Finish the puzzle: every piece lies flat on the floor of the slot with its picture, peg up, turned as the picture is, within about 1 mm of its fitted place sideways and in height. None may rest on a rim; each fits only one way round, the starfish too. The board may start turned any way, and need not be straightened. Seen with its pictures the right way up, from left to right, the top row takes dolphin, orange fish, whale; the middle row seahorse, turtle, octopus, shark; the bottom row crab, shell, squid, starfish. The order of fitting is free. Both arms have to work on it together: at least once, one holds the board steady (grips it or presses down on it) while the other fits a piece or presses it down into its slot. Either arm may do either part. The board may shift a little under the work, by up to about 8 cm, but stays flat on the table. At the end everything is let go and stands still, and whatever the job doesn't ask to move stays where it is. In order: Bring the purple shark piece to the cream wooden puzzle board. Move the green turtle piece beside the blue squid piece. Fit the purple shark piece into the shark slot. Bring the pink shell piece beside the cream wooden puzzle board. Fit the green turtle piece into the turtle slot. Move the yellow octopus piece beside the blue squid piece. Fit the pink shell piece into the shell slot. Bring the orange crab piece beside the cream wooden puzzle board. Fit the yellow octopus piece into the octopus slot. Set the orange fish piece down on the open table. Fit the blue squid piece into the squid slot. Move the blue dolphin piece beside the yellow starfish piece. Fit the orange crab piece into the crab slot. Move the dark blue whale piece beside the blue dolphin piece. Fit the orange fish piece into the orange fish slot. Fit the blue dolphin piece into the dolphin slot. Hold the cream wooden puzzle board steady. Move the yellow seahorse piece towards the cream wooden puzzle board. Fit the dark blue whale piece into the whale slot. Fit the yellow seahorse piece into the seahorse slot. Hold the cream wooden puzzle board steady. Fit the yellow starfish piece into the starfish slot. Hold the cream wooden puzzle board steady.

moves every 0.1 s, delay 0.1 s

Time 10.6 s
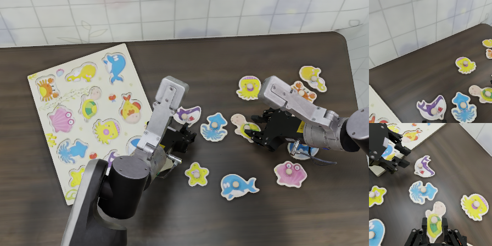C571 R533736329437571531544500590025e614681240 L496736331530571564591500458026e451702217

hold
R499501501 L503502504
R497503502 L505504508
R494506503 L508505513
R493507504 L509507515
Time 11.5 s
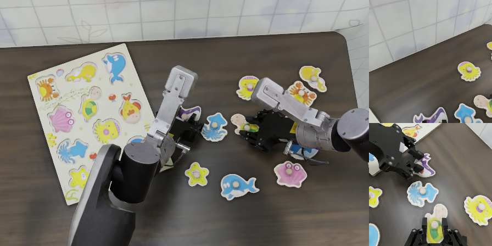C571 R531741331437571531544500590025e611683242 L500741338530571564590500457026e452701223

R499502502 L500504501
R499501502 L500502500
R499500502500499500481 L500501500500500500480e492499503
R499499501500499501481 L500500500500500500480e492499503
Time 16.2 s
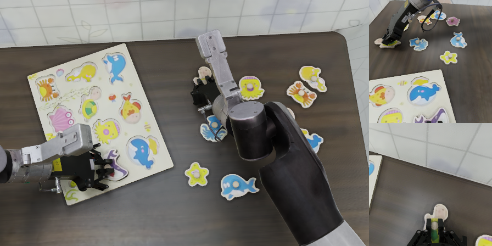C571 R509741356474571566593500537011e568698246 L464741310569570517524500403011e398674225

R499504500 L498504500
R499504500 L498505500
R499502500e505498503 L498505500
Re505498503 L498504499
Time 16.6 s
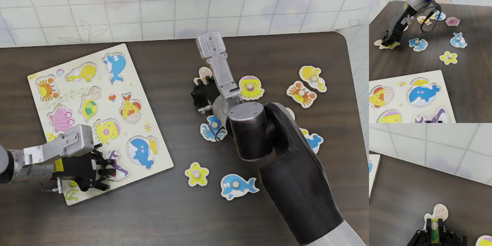C571 R509742357474571566593500537011e569698246 L464741310569570517523500403011e398673225

L498504499
L498504499
L498504499
L498504499
L498504499
L498504498
L498504498
L498504498
L498504498
L498504498
L498504498
L499502499
L500501500
L499501499
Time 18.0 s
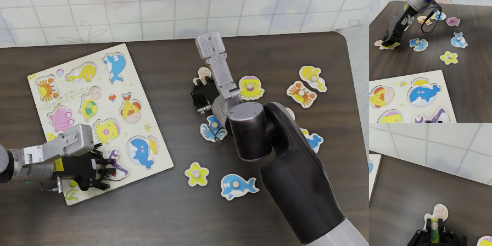C571 R509742357474571566593500537011e570697247 L464741310569570517523500403011e398673226

L498501498499501501490
L497501497
L497501497
L498502498
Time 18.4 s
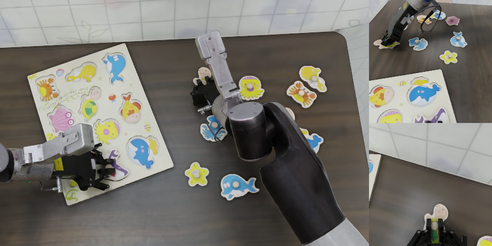C571 R509742357474571566593500537011e570697247 L463741310569571516523500403011e398673226

L499502498
L501501500
L502502500
L501502500e499497503
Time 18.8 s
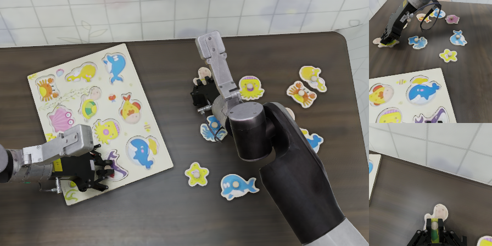C571 R509742357474571566593500537011e570697247 L463742310569571516523500403011e398673226

L501502499e498496503
L499502499
L499502499
L499502499
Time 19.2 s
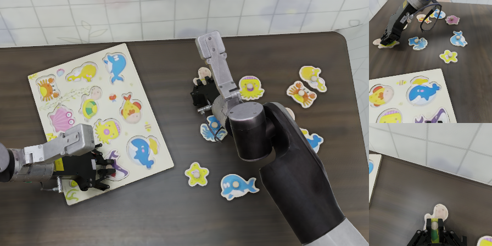C571 R509742357474571566593500537011e570697247 L463742310569571516523500403011e397672227

L499502499
L499502499
L499502499
L499502499
L499502499
L499501499
L499501499
L499502499
R500500500500500500515 L499502499500500500515
R500500500500500500515 L499501499500500500515
R500500500500500500512 L500501499500500500511
hold
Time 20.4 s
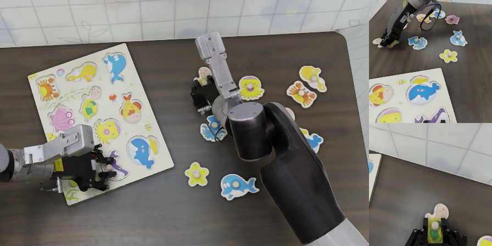C571 R509743357474571566593500537023e570697247 L463742310569571516523500403023e397672227

hold
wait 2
R500494500 L500495499
R500489500 L500490499
R503483497 L504483503
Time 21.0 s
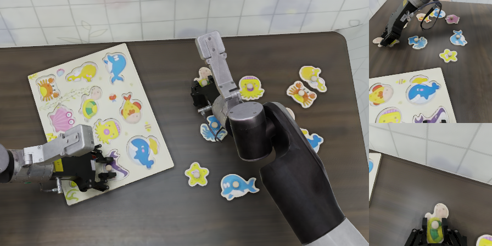C571 R509742356475572565593500537024e570698246 L463742309568571516523499403024e397672226

R505480494 L509478508501499499500
R514485484 L517480517502495499500
R520490476e527505481 L524485524502492499500
R528498467500499500500e536504472 L535489529502491498500
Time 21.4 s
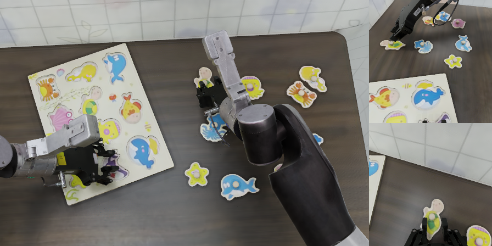C571 R513735351474571565593500537024e574699242 L466737313566572519529499404024e398672228

R533499461 L540490534502490498500
R535501457 L541492535501489498500
R535502457500498501500 L541492535501489498500
R534502457 L541492534502489498500
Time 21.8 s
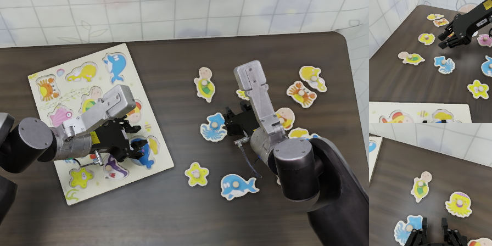C571 R527735336473571565592500538024e589699229 L479737326562572530544499410024e407678235

R536501458 L541492535502488498500
R534501457499499500500 L541492535501488498500
R534502457 L541491535501489498500
R530502462500499499500e535471463 L537492531502490498500
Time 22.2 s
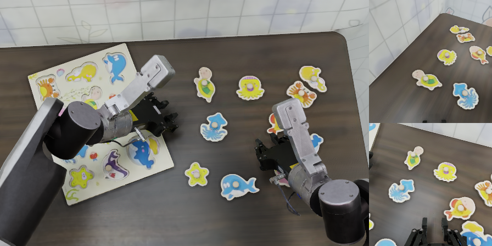C571 R543735318472571565592501540024e605692210 L495737342554572543562500421024e423684244

R526503466e531470469 L532493526501491498500
R519503475 L524495519501494498500
R512504482499499500500 L518494515501496498500
R506501490 L510495510
